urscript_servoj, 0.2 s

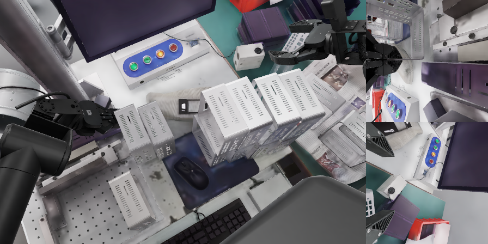R joints 13 -39 -31 -119 -20 56 43, 477 -436 175, 74 30 -60, 39 -92 2, 108. L joints -58 34 -67 -75 -157 -17 61, 506 40 82, -5 -71 -71, 100 -7 -1, 3. Camera 157 50 811, 33 -19 -93, -49 -87 0
servoj([0.2187, -0.6822, -0.5435, -2.0817, -0.3569, 0.9691, 0.7440]) # right
rq_move(0) # right
servoj([-1.0092, 0.5854, -1.1648, -1.3105, -2.7439, -0.2912, 1.0724]) # left
rq_move(248) # left

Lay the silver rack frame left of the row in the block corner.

servoj([-1.0198, 0.5904, -1.1790, -1.3114, -2.7351, -0.2873, 1.0668]) # left
rq_move(255) # left
